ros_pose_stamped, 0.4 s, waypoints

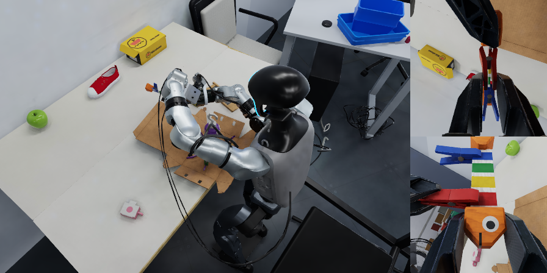R 387 10 193, 67 74 -1, 36 -34 -87, 34. L 393 36 247, 49 -27 -83, -22 88 -42, 12. Camera -145 516 958, 37 -46 -81, -78 -63 0
right_pose: {position: {x: 0.3868, y: 0.0103, z: 0.1932}, orientation: {x: -0.707, y: 0.078, z: -0.410, w: 0.570}}
right_gripper: {position: 0.0338}
left_pose: {position: {x: 0.3934, y: 0.0358, z: 0.2466}, orientation: {x: -0.162, y: 0.942, z: -0.184, w: 0.230}}
left_gripper: {position: 0.0121}

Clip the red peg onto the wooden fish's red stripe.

right_pose: {position: {x: 0.3866, y: 0.0105, z: 0.1931}, orientation: {x: -0.708, y: 0.077, z: -0.410, w: 0.570}}
right_gripper: {position: 0.0196}
left_pose: {position: {x: 0.3946, y: 0.0384, z: 0.2447}, orientation: {x: -0.165, y: 0.942, z: -0.180, w: 0.230}}
left_gripper: {position: 0.0000}
